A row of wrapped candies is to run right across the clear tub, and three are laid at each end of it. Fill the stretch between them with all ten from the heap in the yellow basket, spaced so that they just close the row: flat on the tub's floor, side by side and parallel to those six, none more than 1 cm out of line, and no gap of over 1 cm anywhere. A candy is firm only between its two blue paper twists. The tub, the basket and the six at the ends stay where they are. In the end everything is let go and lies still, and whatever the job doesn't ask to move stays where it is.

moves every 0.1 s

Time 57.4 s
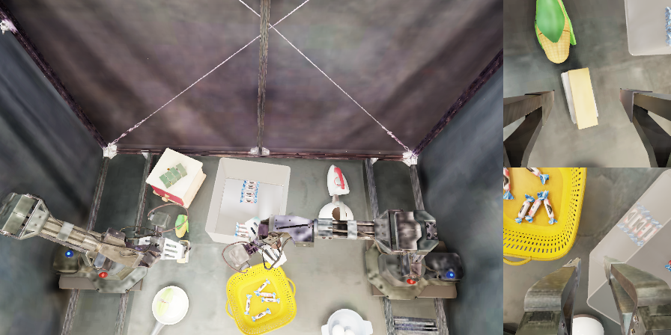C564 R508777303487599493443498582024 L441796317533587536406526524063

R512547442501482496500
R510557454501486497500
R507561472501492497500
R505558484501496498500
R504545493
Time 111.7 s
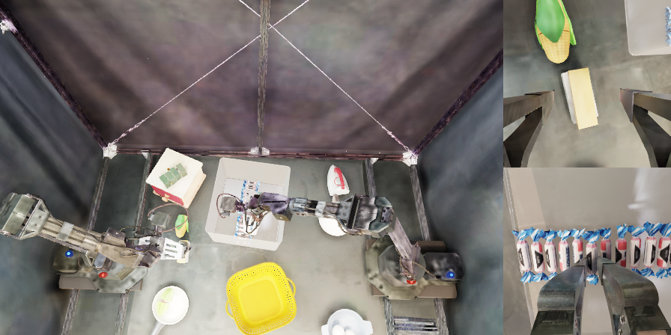C564 R496811342473596503515501599010 L441796317533587536406526524063

hold
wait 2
R499499500501500500514
R499499500501500500509
R499499500500500500506
hold
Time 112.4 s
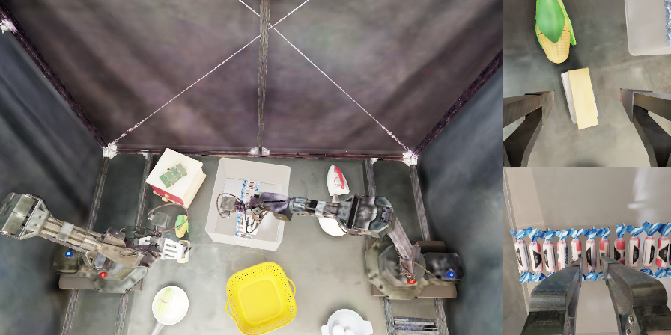C564 R496811342474596504515500599019 L441796317533587536406526524063

hold
hold
R499496501501500501500
R497492500
R496483501501500504500
R494475501502500505500
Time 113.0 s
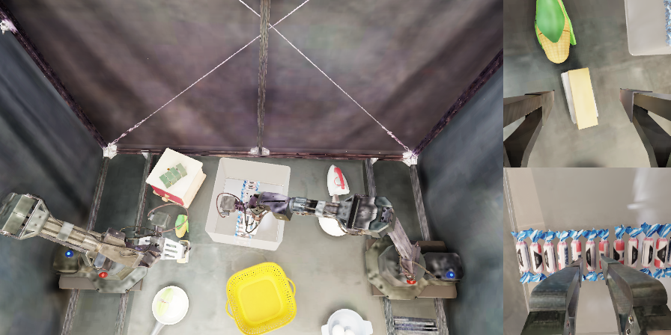C564 R495810342473596504515500599019 L441796317533587536406526524063

R497458504502501505500
R500444504501500504500
R508430510500501502500
R515422516500501500500
R520429521500501499500
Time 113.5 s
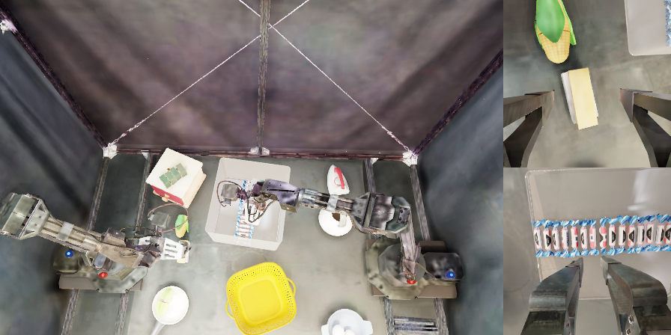C564 R498788345473596504515501599019 L441796317533587536406526524063

R523439522
R519457517500500500540
R514467513500500500540
R508479506500500501530
R503485501501500502511
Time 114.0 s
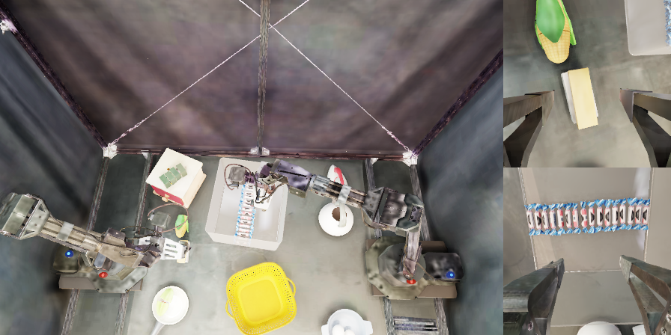C564 R505775351475597503516501599059 L441796317533587536406526524063

R500489500
R500491500
R500491500
R500491500
R501493500
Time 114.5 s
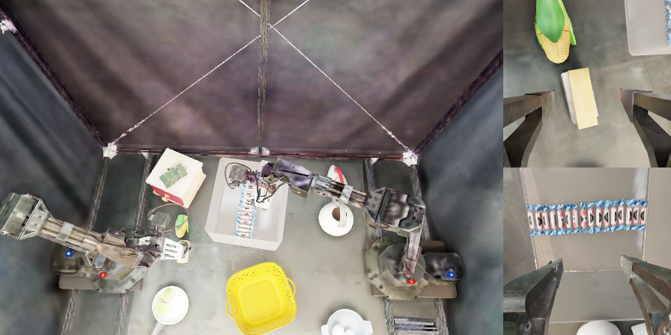C564 R505773351474596504516500599062 L441796317533587536406526524063

R500497500
hold
hold
hold
hold
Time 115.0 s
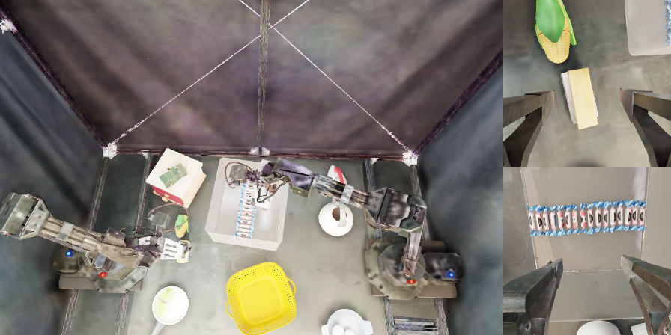C564 R505773351473596504516500599062 L441796317533587536406526524063

hold
hold
hold
hold
hold
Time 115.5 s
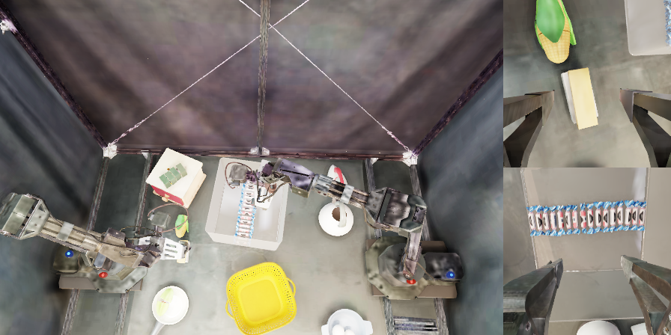C564 R505773351473596504516500599062 L441796317533587536406526524063

hold
hold
hold
hold
hold
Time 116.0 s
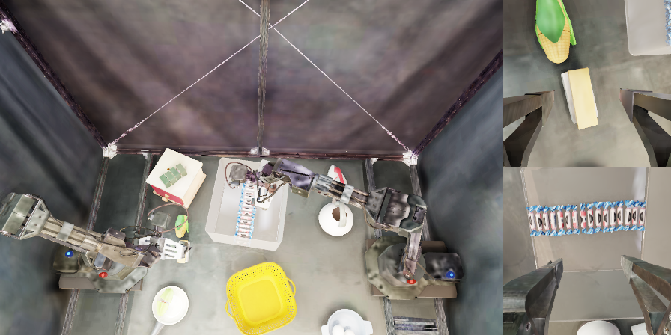C564 R505773351473596504516500599062 L441796317533587536406526524063

done
